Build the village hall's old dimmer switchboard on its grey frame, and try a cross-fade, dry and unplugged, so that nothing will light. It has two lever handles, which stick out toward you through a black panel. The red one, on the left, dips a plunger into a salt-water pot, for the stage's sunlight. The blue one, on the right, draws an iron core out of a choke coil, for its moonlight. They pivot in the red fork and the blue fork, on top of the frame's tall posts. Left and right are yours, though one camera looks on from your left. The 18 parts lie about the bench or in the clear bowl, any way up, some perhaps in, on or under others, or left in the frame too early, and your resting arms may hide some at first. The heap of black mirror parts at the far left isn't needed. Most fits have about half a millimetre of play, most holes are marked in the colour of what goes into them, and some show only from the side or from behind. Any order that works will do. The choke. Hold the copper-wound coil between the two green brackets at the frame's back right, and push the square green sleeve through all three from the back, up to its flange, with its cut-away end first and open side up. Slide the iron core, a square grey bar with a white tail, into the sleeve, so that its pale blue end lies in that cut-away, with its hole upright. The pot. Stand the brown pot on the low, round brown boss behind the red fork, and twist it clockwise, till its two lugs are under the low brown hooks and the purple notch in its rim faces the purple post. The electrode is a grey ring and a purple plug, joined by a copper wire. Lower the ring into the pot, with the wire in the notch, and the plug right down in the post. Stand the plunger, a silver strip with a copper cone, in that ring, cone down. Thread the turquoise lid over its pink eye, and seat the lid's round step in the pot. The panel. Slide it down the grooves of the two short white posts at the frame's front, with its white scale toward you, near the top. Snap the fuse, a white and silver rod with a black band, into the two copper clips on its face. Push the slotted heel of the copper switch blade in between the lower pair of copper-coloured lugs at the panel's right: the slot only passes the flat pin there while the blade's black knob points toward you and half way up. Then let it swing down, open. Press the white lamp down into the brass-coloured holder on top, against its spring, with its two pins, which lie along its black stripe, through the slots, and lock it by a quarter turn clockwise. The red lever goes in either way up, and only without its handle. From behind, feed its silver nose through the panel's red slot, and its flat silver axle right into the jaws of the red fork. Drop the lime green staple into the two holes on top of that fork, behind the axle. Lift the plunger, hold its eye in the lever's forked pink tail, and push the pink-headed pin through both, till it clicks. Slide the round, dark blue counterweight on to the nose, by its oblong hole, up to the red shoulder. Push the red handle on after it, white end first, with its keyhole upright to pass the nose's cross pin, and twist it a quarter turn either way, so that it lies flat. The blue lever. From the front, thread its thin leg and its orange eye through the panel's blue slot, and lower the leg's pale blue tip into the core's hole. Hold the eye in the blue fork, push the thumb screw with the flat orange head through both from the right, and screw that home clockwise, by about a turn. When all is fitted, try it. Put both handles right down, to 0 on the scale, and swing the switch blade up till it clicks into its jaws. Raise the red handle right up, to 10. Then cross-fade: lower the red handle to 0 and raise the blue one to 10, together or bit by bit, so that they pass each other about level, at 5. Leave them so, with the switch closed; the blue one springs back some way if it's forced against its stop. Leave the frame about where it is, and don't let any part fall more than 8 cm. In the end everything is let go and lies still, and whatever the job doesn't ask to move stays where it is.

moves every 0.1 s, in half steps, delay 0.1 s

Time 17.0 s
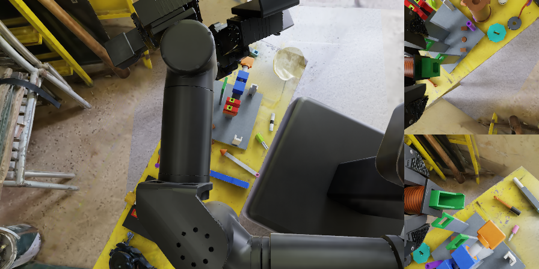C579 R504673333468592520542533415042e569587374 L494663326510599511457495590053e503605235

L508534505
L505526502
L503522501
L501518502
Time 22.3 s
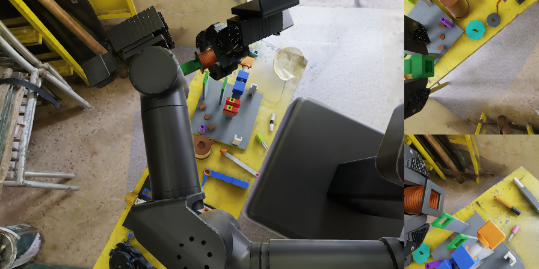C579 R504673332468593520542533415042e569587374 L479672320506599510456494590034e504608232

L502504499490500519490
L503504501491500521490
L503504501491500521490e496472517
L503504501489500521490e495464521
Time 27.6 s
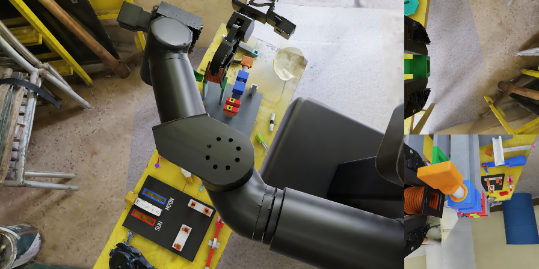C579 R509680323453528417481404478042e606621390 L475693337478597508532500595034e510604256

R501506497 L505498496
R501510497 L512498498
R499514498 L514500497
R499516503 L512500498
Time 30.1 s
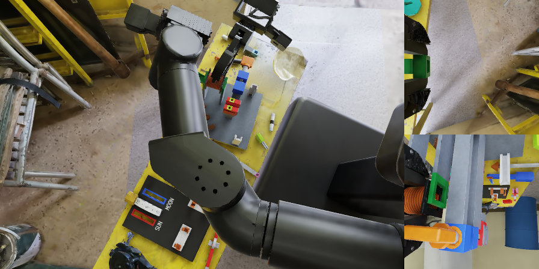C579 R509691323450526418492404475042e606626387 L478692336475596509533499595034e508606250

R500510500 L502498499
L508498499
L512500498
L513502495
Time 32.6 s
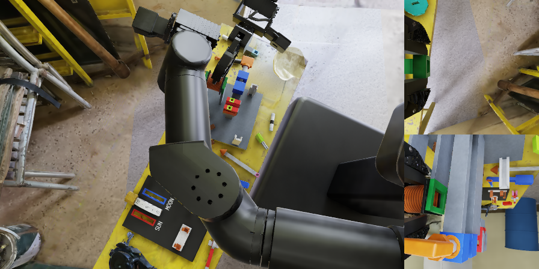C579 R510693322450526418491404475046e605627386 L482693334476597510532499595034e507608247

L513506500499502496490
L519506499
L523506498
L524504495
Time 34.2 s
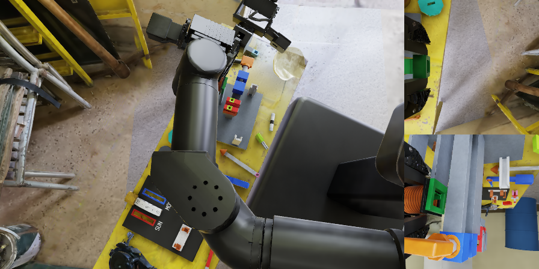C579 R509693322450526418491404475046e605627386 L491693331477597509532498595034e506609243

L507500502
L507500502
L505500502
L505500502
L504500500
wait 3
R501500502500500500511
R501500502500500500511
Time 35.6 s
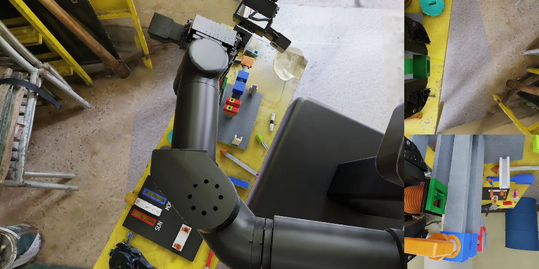C579 R509693322450526418491404475057e606626387 L492693331478597509532499595034e506608243

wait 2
R514492525 L512500498
R530484551 L521500494
R538482567501504497500 L527500492
R538478561500506496500 L527500492
R524482536 L518500496498500501490
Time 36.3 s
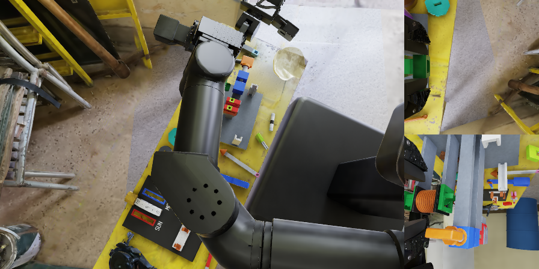C579 R515690332449527419489404475057e611623390 L495693330478597509532498595034e506608241

R525484531497508493500 L516500496e499490503
R532478533495512487500 L518500496e496488501
R548476544497516482500 L518500496
R554472535495518481500 L518502496
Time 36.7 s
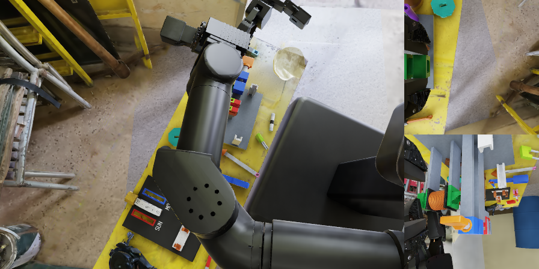C579 R521687340445529422480404478057e620618394 L498693329477597508532499595034e505607241

R548476527496516484500 L515502499
R550478526496516484500 L506502500
R555474527495518481500 L506502500
R550480526496516482500 L506502500e498484505
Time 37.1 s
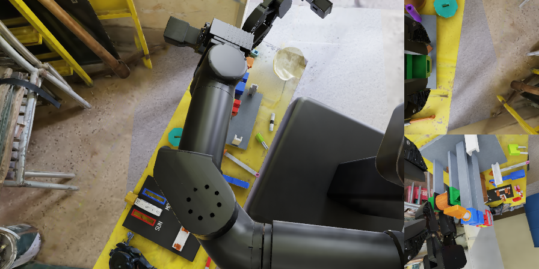C579 R531682347439535429466407484057e633610397 L500693328477597508532499595034e505607241

R551480522496516484500 L506502500e496482506
R558478523495520481500 L506502500
R553480523496516482500 L506502500
R549482518496514484500 L506502500
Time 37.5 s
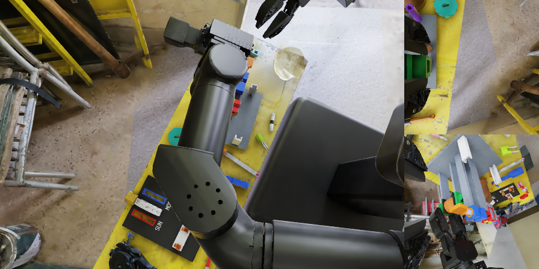C579 R541677354435541436453412492057e646599397 L500693328477597509532499595034e505605241

R546480519496516484500 L506502500
R544484520496514484500 L506502500
R532488512496510489500 L506502500
R525490510496508491500 L506502500e498486507
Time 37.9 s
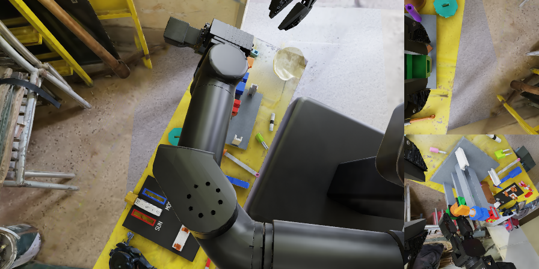C579 R550674358433546442443418500057e654591395 L500693328477597509532499595034e505605241

R522492509497508493500 L506502500e498486507
R521492509498506494500 L506502500
R517494506498504494500 L506502500
R512496504498504494500 L506502500
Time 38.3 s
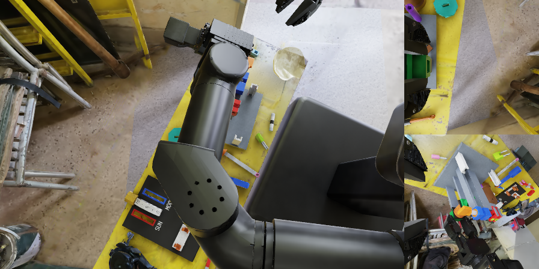C579 R554672361433549445439421504057e658586394 L500693328477597509532499595034e504603242

R511496502 L506502500
R511496502499504496500 L506502500
R510496503 L506502500
R510498503499504496500 L506502500
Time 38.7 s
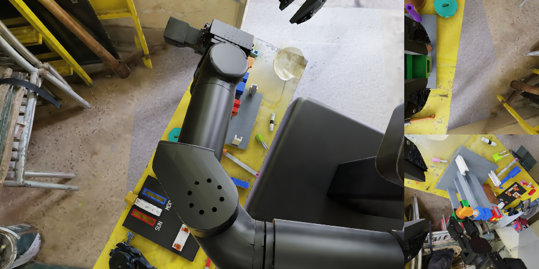C579 R556671361432550446437422506057e659584393 L500693328477597509532499595034e504603242

R508498504e499484498 L506502500
R504500500e498486501 L506502500
L506502500e500490506
L506502500e500490506
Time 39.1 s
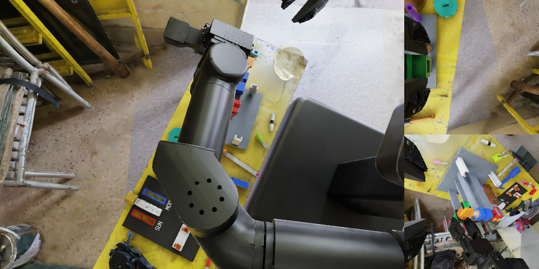C579 R557671362433551447436423507057e659582393 L500693328477597509532499595034e504603242

L506502500
L506502500
L506502500
L506502500
L506502500
L506502500
L506502500
L506502500
L506502500
L506502500
R488518507516494496478 L503502501
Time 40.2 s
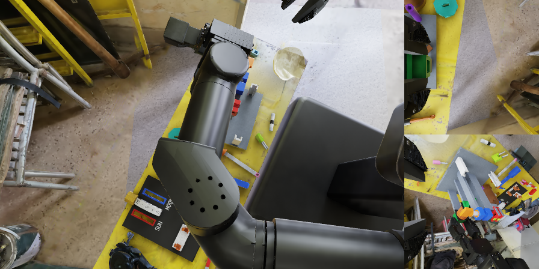C579 R557671362432551447436423507057e659583393 L500693328477597509532499595034e504602242

R474538512530488493478 L500500500499498498490
R466542511534482494482 L500500500499498498514
R464542511532482494493 L500500500500500500514
R463542516532484494500 L507472495500502500512
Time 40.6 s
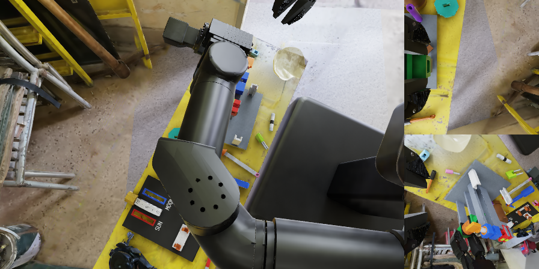C579 R553679364440564452432427488036e656586394 L500693329478597509531499595037e504602242

R464544518534486494500 L510444486498502501506
R474524512523490498500 L494452489
R479518506516490498500 L486470467501504504500
R478528510522490496500 L485478437500510504500
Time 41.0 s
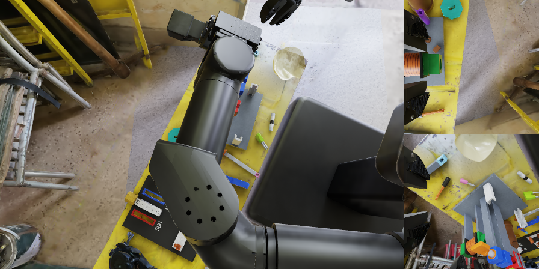C579 R548686366447574460432434469036e651592396 L504686327480597510535498594046e503598239

R474530512522490496500 L480478430500512504500
R476526511522490496500 L480484430500514504500
R477528513522490496500 L478490425500514506500
R474528512523490498500 L479492420500514506500
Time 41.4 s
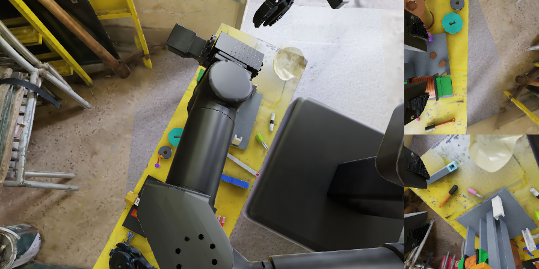C579 R544692368452582468432443454036e647597397 L503682315480597513545498589046e501595226

R482518509515494499500 L482494445500510504500
R482518509514494497500 L482494445501510504500
R480526516520490497500 L484492434501514504500
R474528512522488496500 L480492418500514504500
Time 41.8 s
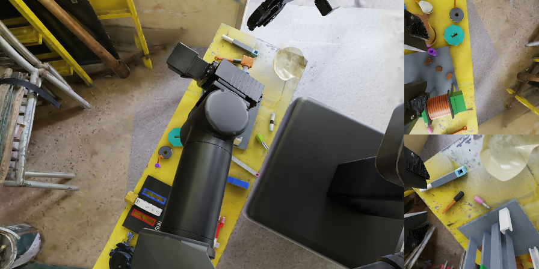C579 R540697370456586476434450444036e643601397 L503681303481597516554497584046e501592213

R485520510516494496500 L480492446500508504500
R486520507514494497500 L482492445500510504500
R483526513520492497500 L486490435501516504500
R478530510522490496500 L484490418500518504500
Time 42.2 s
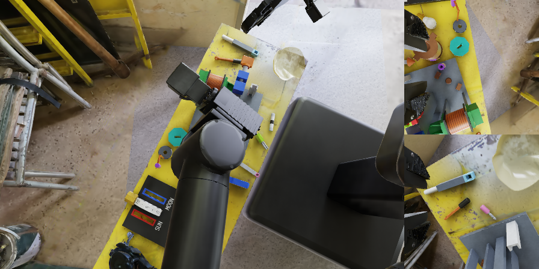C579 R537701372459590484436460435036e638606397 L503679291482597519563496578046e504590200

R484520508516492496500 L483494444500510504500e524504444
R485520510516492496500 L486492445500510506500e527508445
R481526513520492497500 L491490435502516506500
R478532510521490494500e468538488 L490488423501520504500
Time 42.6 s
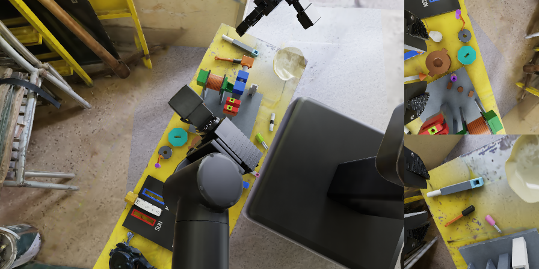C579 R534706373462592494439470427036e632611397 L503677279484596522572496569046e509589188

R486522507514494497500e478528491 L485488448500512504500
R485520510514494497500 L485488448500510506500
R484524514519492495500 L491488441502516506500
R481526507518492496500 L487488437500516506500
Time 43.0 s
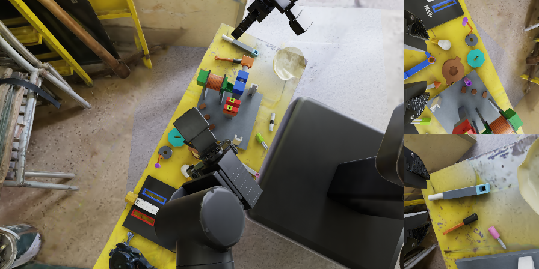C579 R530711375465594503442481421036e627616395 L504675268487596525581496559046e516588177

R485522510516492496500 L485488448500512506500
R493514509510496498500 L484492470501504504500
R490512508510496498500 L486494473501504504500
R491514510512496498500 L488494473500506504500
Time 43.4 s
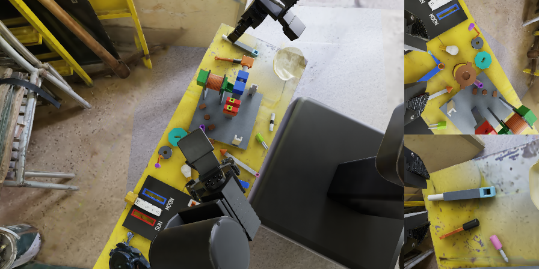C579 R528714376467594509445489417036e622619394 L505674260488595527586496551046e523588170

R489514504510494498500 L485494471500504504500
R492512507510496498500 L485496478500502504500
R492510507507496497500 L484498480500502504500
R493508505506496498500 L487498483
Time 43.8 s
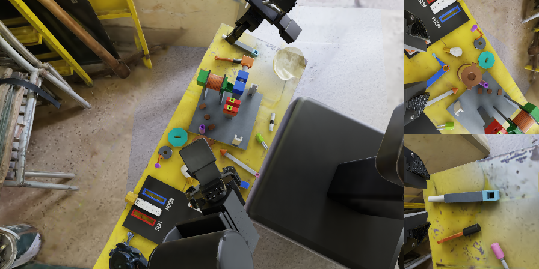C579 R526717376468594514448495415036e619621393 L505673255490595528588496547046e526588167

R493506509508498499500 L486496484500500504500
R496508506508498499500 L486496484
R495508504506498500500 L486498484500500504500
R496508506506498498500 L486498486500502504500
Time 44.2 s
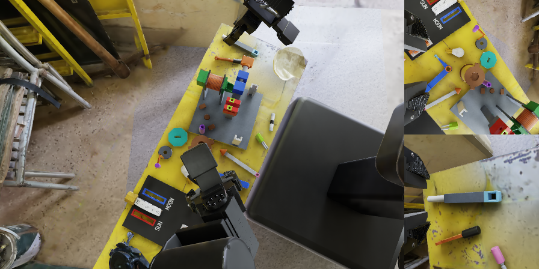C579 R525718377468593517449498414036e617622392 L505672253490595528589496545046e528588165

R496504506 L486498490
R496500506 L485498493
R498500507 L485500495
R500502504 L485500495
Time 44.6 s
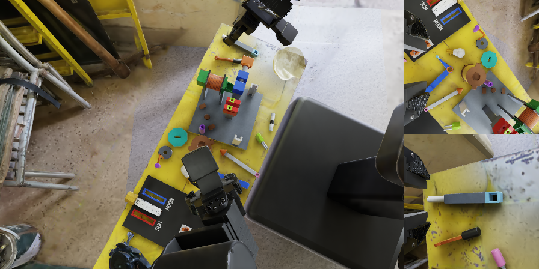C579 R525718377469593518449500414036e616622392 L505672252490595529590497544046e529588165

L486500497
L486500497
L489500498
L493500498
L496500500
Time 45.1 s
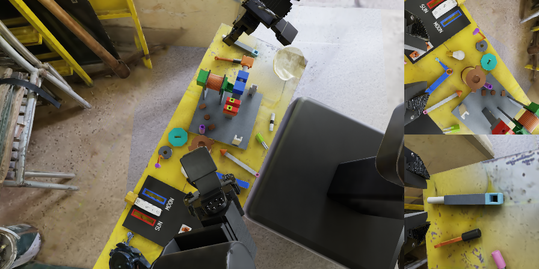C579 R525719378469593519449500414036e616622391 L504672252488595528590498544046e529588165

hold
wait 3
R494514502501498502500
R489524506
R491528505
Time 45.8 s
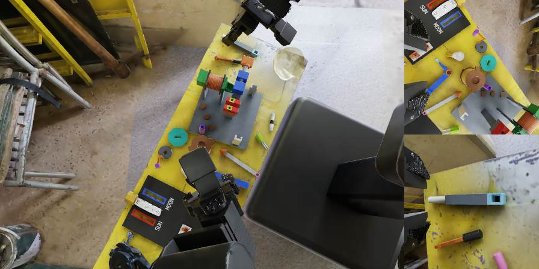C579 R524720378468593519450500413036e616623391 L503672252488595528589498545046e529588164

R496522506
R497520503
R497518503
R496516501
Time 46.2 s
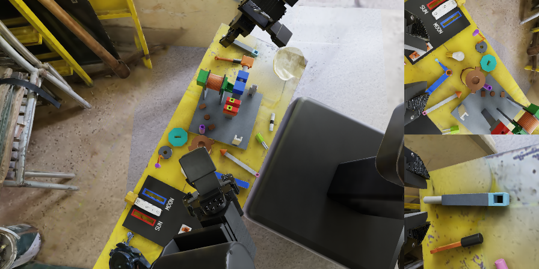C579 R522724379468593519450500413036e614624390 L503672252488595528589498545046e529588164

R497516503
R499516503
R499514503
R500508500500500500464
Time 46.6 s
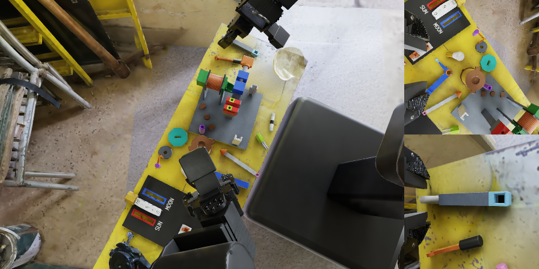C579 R521727380468593519450500413036e612626389 L503672252488595528589498545046e529588164

R500504500501500502464
R502502499500500500473
R503502497498500501489
R504502499498500501489
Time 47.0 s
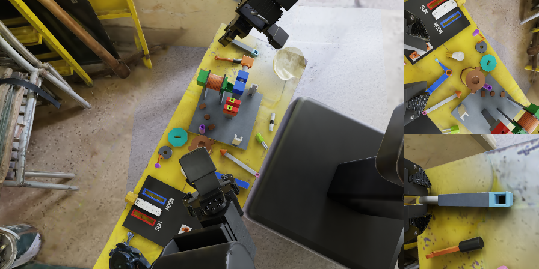C579 R521727380467592519451500413012e612626389 L503672252488595528589498545046e529588164

R504502499500500500489
R504502499
hold
hold
